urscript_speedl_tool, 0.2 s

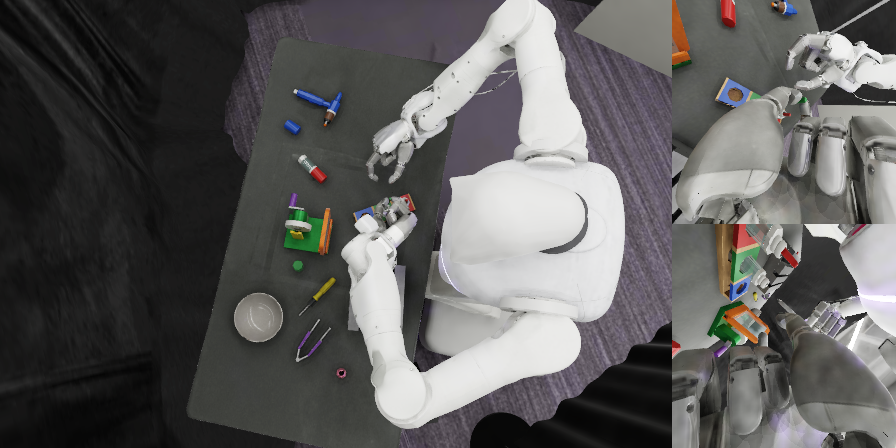R 131 1274 394, -14 50 -85, 99 0 -16, 29, tips -51 -70 198, -49 -107 196, -28 -72 101, -7 -73 95, 13 -82 86. L 141 1224 322, -13 34 93, 99 -4 15, 4, tips -42 83 189, -43 95 189, -26 75 101, -7 77 96, 12 80 85. Camera 1402, 0 98 21, 100 0 0

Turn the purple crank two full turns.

speedl(in_tool([0.000, 0.000, 0.000, 0.00, 0.00, 0.00]), a=5) # right
rq_move(169) # right
set_thumb([0.000, 0.000, 0.000]) # right
set_index([0.000, 0.000, 0.000]) # right
set_middle([0.000, 0.000, 0.000]) # right
set_ring([0.000, 0.000, 0.000]) # right
set_little([0.000, 0.000, 0.000]) # right
speedl(in_tool([-0.062, 0.012, 0.029, -0.01, -0.02, -0.16]), a=5) # left
rq_move(255) # left
set_thumb([0.000, 0.000, 0.000]) # left
set_index([0.000, 0.000, 0.000]) # left
set_middle([0.000, 0.000, 0.000]) # left
set_ring([0.000, 0.000, 0.000]) # left
set_little([0.000, 0.000, 0.000]) # left
